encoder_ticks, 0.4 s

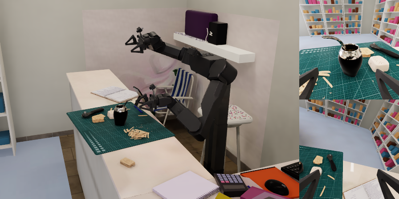R joints -108 54 83 -133 -51 -62 80, 428 -226 400, 95 -2 -31, 8 -95 29, 99. L joints 39 -21 -73 115 0 69 -51, 460 60 120, 99 -9 -9, -9 -99 -3, 99. Camera 982 1689 772, -32 -88 -34, -94 34 0
820,2668,2987,531,1471,1345,2961,99,2486,1807,1214,3354,2045,2835,1471,99

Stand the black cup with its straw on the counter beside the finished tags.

820,2668,2987,531,1471,1345,2961,99,2448,1833,1243,3303,2119,2822,1578,99
